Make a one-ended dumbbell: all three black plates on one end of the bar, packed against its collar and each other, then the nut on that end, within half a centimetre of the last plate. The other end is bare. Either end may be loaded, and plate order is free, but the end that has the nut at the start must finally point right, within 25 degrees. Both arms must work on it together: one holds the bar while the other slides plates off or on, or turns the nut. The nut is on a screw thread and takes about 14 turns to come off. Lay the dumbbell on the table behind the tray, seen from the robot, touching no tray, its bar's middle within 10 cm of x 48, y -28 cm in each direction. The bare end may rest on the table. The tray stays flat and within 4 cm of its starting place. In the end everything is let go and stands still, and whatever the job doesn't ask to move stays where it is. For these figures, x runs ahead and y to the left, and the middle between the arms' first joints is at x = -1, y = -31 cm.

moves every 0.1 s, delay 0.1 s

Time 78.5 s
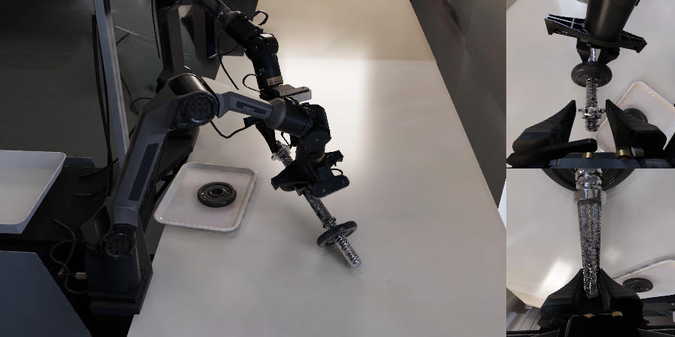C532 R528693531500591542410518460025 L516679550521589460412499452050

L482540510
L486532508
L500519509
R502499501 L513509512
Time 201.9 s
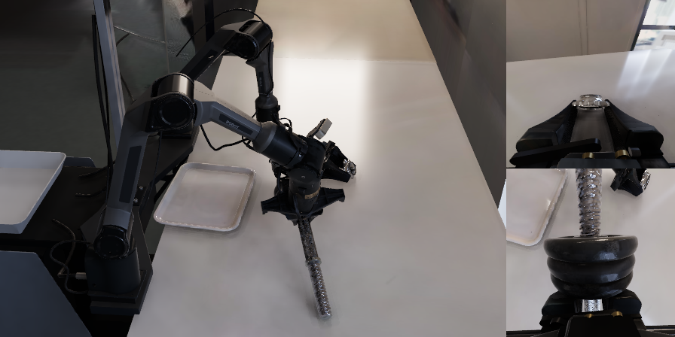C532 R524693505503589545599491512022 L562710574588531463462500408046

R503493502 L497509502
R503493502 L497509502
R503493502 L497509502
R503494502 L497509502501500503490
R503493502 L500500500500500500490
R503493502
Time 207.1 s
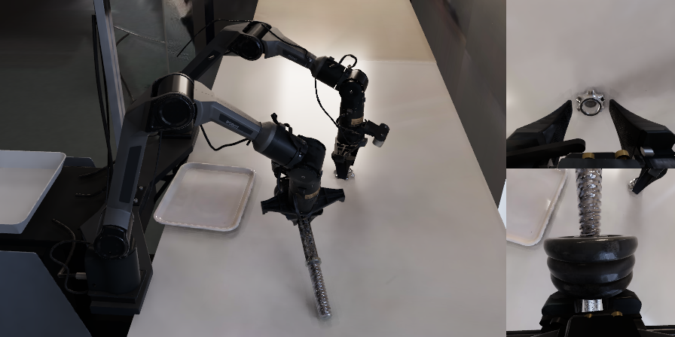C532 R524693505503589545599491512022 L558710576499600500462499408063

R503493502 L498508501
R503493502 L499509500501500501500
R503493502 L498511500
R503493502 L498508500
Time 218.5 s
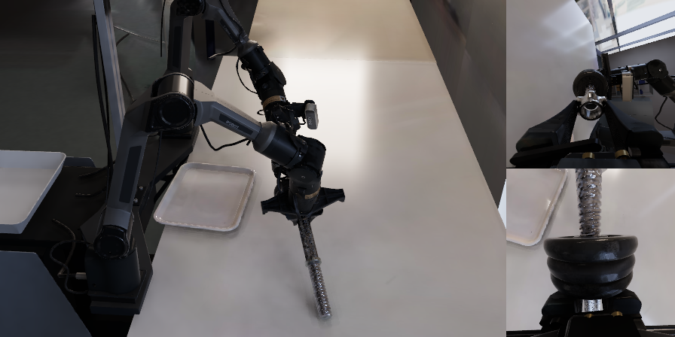C532 R524693505503589545599491512022 L519676533516538409481411459046

R503493502
R503493503
R503493502 L501500498
R503493502 L501501496
R503493503 L502501494499500501490
R503493502 L503502493
R503493502 L504502492
R503493503 L504501491
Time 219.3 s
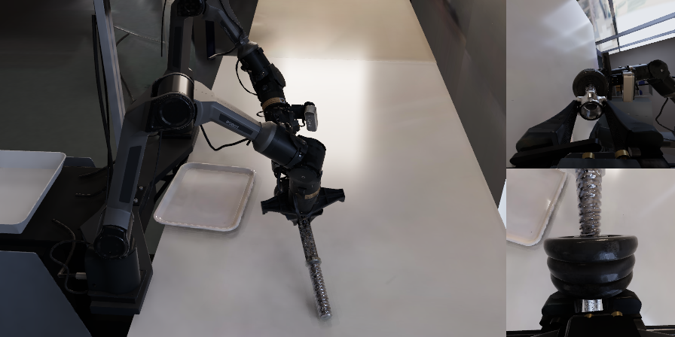C532 R524693505503589545599491512022 L519677531516538409482411459046

R503493503 L503501493
R502493504 L502500494
R501492505 L501499495503510478490
R501492505 L501499495507518457490
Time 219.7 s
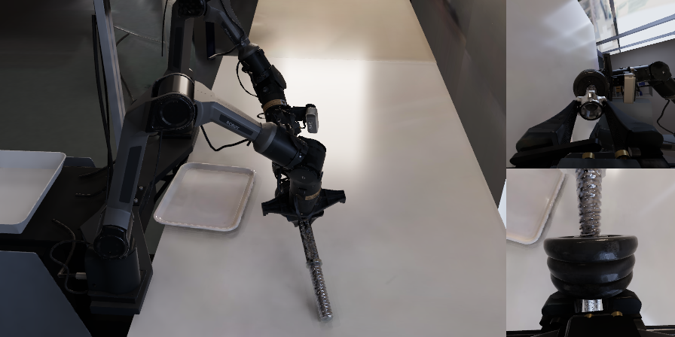C532 R524693504503589545599491512022 L520678531517539409478412458046

R501492506 L501498495510524442490
R501492506 L501498495511526437490
R501492506 L501499495511527436490
R501492506 L501498495510527435490
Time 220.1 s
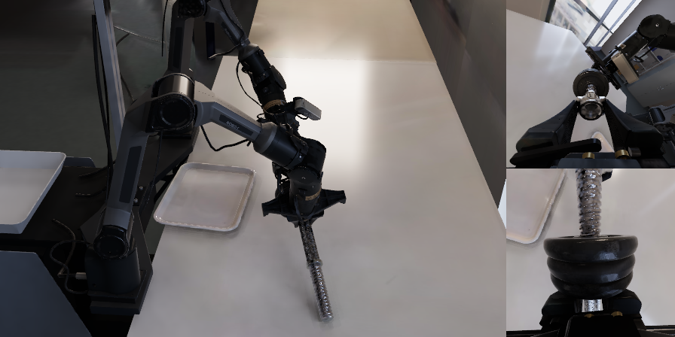C532 R524694504503590544599490512022 L520677530516539409420452465046

R501492506 L501498495510527435490
R501491507 L501498495510528435490
R501491507 L500497495510528435490
R500491507 L500497495510528436490
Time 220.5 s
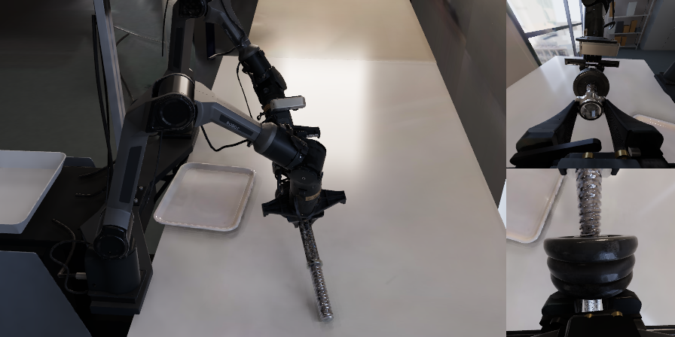C532 R524694504503590544599490512022 L521677530516540410403523493046

R500491507 L499497495510528435490
R501491507 L499498495510528436490
R500491507 L499497495510528435490
R500491507 L499497495510529436490
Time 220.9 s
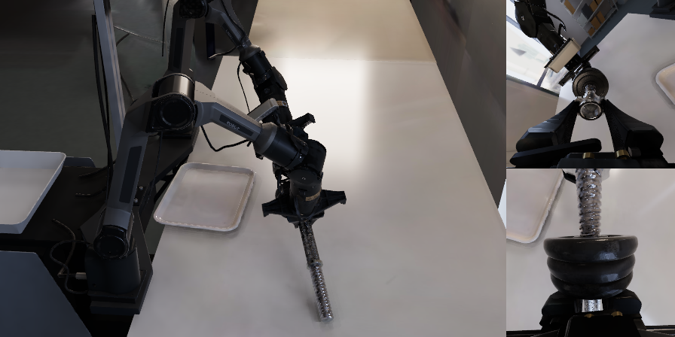C532 R524694504503590544599490512022 L520677530517540410445580525046

R500491507 L498498495510529436490
R500491507 L498497495510529436490
R500491508 L498497495510529435490
R500491508 L498497495510529435490
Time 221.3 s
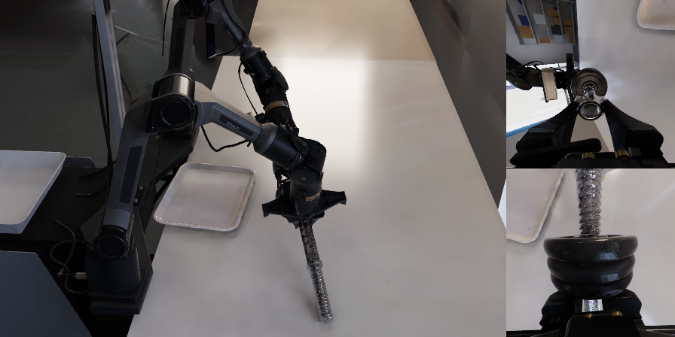C532 R525694504504590544599490511022 L520677529517541410519588544046

R500491508 L498497495510529435490
R500491508 L498498495511528435490
R500491508 L498496498507520456490
R500491508 L498495502503511477490
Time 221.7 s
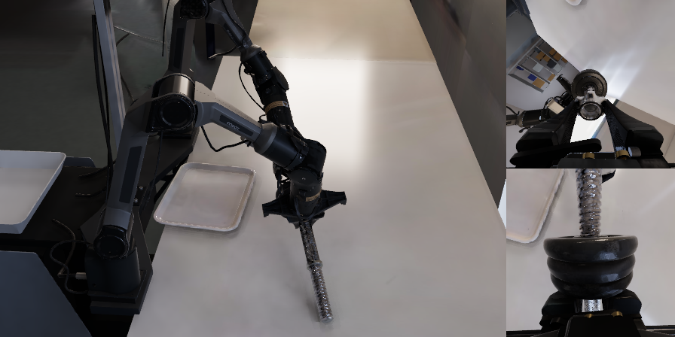C532 R525694504504590544599490511022 L519678529517540410580548537046

R500491508 L498495503501505492490
R500491508 L497494504500504497490
R500491507 L496493506499503498490
R500491506 L497492507
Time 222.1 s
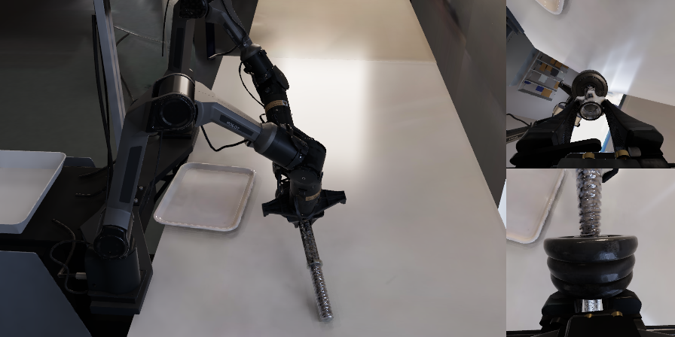C532 R524694504503590544599490512022 L519677530517541410584542535046

R500491506 L497493505
R500491506 L497495503
R500491506 L497497501
R500491506 L497498501
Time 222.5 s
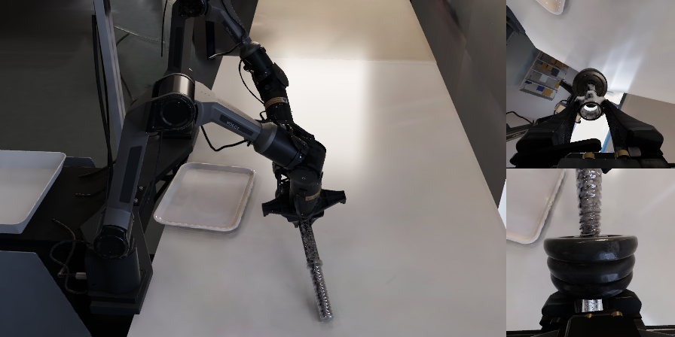C532 R524694504503590544599490512022 L519676531517540410584542534046

R500491506 L497497501
R500491506 L497497501
R500491506 L498498501
R500491506 L499499500
R500491506 L499499500
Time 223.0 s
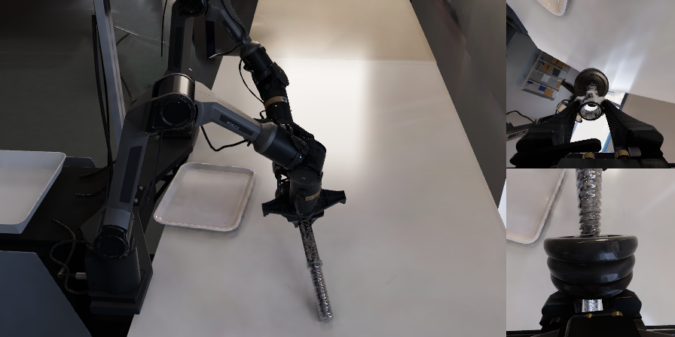C532 R524694504503590544599490512022 L518676532515539409585542533046

R500491506
R500491505
R500491505
R500491506
R500491506 L499497508
R500491505 L497494516
R500491505 L496492522
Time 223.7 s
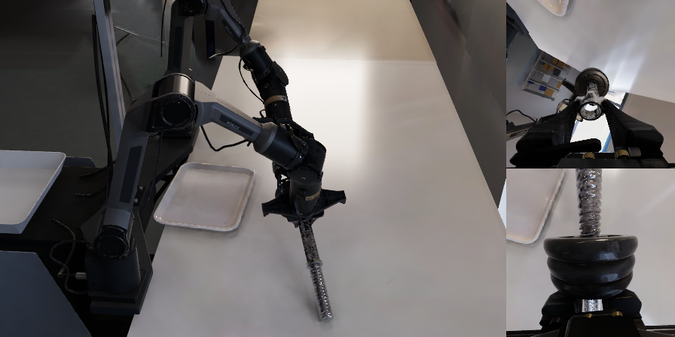C532 R524694504503590544599490512022 L518675534516539409585542533046

R500491506 L496491523
R500491506 L497497518501494504490
R500491505 L498503513502488509490
R500491505 L500509510504483512490
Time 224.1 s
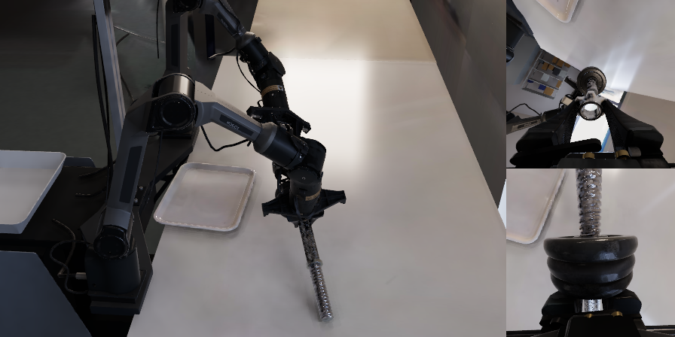C532 R524694504503590544599490512022 L516672540518540410582545536046

R500491506 L504511510504479513490
R500491506 L505512510504478513490
R500491505 L505512510504478513490
R500491505 L505512510504479513490
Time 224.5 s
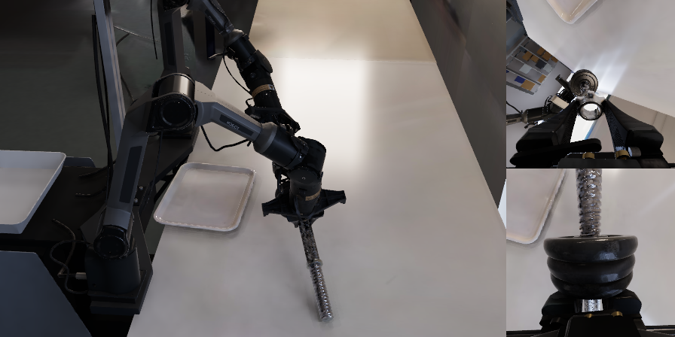C532 R524694504503590544599490512022 L516675543530547417565553554046

R500491506 L505512511504479513490
R500491506 L504512512504478513490
R500491505 L504512512505478513490
R500491505 L503512512505478513490
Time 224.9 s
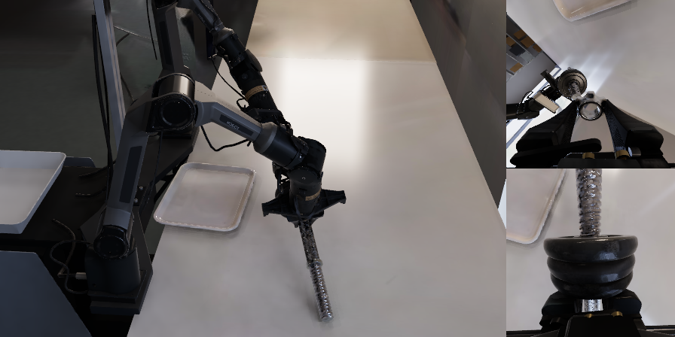C532 R524694504503590544599490512022 L516678546541555427544558568046

R500491506 L503513512505478513490
R500491506 L502513513504478513490
R500491505 L502513514504478513490
R500491505 L502513514505478513490
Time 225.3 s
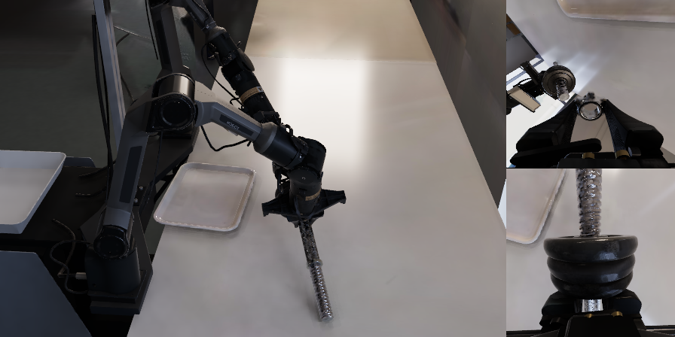C532 R524694504503590544599490512022 L517681550547564439520559578046

R500491506 L502512514505478513490
R500491505 L503511512504479510490
R500491505 L505505508502485505490
R500491505 L506500504501491501490
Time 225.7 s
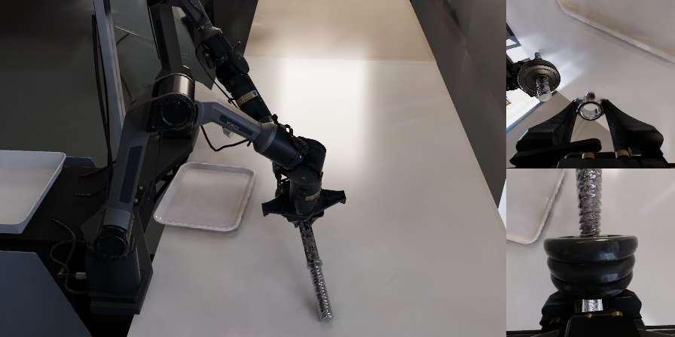C532 R524694504503590544599490512022 L516686553550572452495557582046

R500491505 L506498502501496499490
R500491506 L505497500
R500491505 L505497500
R500491505 L505497500
